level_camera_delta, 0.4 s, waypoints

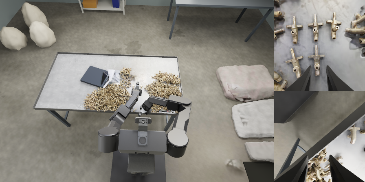R 81 1299 553, -16 99 2, -73 -13 67, 36. L 17 1335 789, 7 85 53, 99 0 -14, 26. Camera 1373, 1 86 52, 100 -1 0

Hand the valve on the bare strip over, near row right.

R427507541499502499501 L434395457504510462525
